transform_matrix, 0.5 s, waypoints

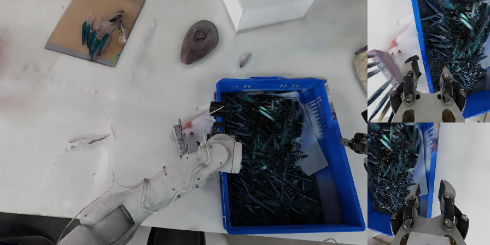R 495 -565 137, 48 23 -85, 19 -97 -16, 47. L 480 -136 134, 51 -16 -85, -6 -99 16, 47. Camera 231 -16 916, 34 3 -94, 9 -100 0
right matrix: 0.858 0.187 0.479 0.495 0.084 -0.970 0.230 -0.565 0.507 -0.157 -0.847 0.137; gripper: 0.047
left matrix: 0.861 -0.056 0.505 0.480 0.032 -0.986 -0.164 -0.136 0.508 0.158 -0.847 0.134; gripper: 0.047

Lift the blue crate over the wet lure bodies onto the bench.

right matrix: 0.860 0.195 0.471 0.495 0.090 -0.968 0.236 -0.561 0.502 -0.161 -0.850 0.066; gripper: 0.037
left matrix: 0.864 0.002 0.504 0.453 0.084 -0.987 -0.140 -0.136 0.497 0.163 -0.852 0.063; gripper: 0.038
